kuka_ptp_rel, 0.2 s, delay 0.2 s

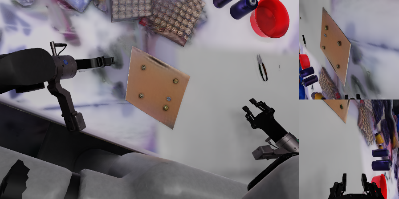R joints -4 80 -48 -85 -25 -35 -22, 340 -334 82, 59 66 -47, 57 7 82, 32. L joints -3 72 56 -111 55 -5 0, 306 156 59, 46 -64 -62, -26 57 -78, 17. Camera 77 242 867, 20 -28 -94, 27 -90 33

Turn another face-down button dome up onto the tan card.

R: PTP_REL {A1 0.04, A2 -1.51, A3 -0.56, A4 4.91, A5 7.95, A6 -5.56, A7 3.14}
R: GRIP(31.7)
L: PTP_REL {A1 -1.90, A2 -2.63, A3 1.54, A4 -1.46, A5 7.72, A6 -0.16, A7 -5.02}
L: GRIP(10.6)
